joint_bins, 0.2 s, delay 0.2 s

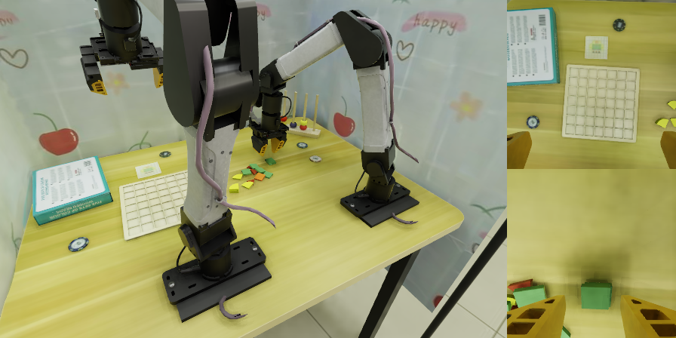R joints 26 107 72 -52 0 25, 310 -78 39, 4 3 -100, 1 -100 -3, 40. L joints 14 77 99 -84 5 12, 274 281 312, 47 2 -88, 2 -100 -2, 94. Camera -331 327 474, 73 -40 -56, -48 -88 0

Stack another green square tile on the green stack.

144 133 135 127 129 70 109 128 128 128 128 128 128 255
